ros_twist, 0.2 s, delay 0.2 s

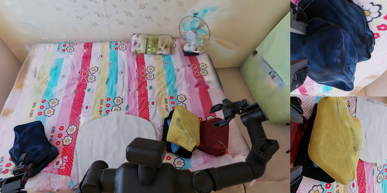R 431 -433 248, 0 64 -77, 100 -1 0, 82. L 165 776 135, 72 28 -63, 60 18 78, 52. Camera -110 10 1296, 57 1 -82, 2 -100 1

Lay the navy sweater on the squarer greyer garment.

right_twist: {linear: {x: 0.000, y: 0.000, z: 0.000}, angular: {x: 0.00, y: 0.00, z: 0.00}}
right_gripper: {position: 0.082}
left_twist: {linear: {x: -0.022, y: -0.008, z: 0.000}, angular: {x: -0.02, y: -0.01, z: 0.07}}
left_gripper: {position: 0.016}
